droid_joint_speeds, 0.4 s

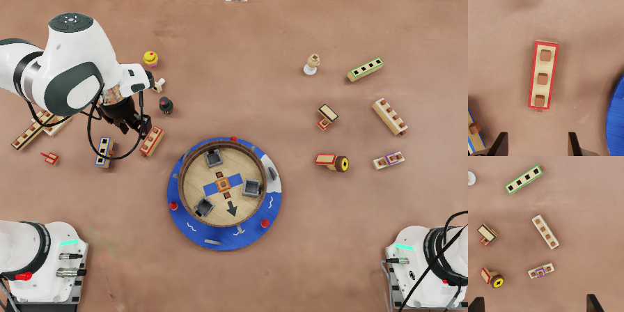R joints -2 -2 0 -88 3 77 0, 495 -527 495, -15 3 -99, -3 -100 -3, 88. L joints -13 -8 -23 -150 -10 134 -10, 309 290 139, -16 1 -99, -30 -95 4, 55. Camera 0 1 849, 32 1 -95, 1 -100 0

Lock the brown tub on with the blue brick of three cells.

[0.00, 0.00, 0.00, 0.00, 0.00, 0.00, 0.00, 0.00, 0.31, 0.20, 0.22, -0.01, 0.15, 0.06, 0.02, 0.37]
